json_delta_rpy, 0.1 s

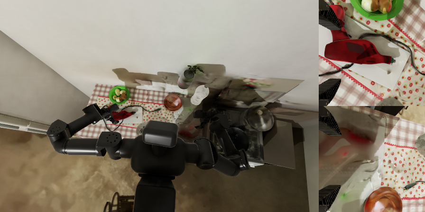R 274 -296 156, -2 34 -94, 100 4 0, 105. L 268 412 109, 13 -21 -97, -83 -55 1, 105. Camera -3 5 1350, 31 2 -95, 8 -100 1

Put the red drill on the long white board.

{"left": {"position": {"x": -1.5, "y": 1.2, "z": 7.4}}}
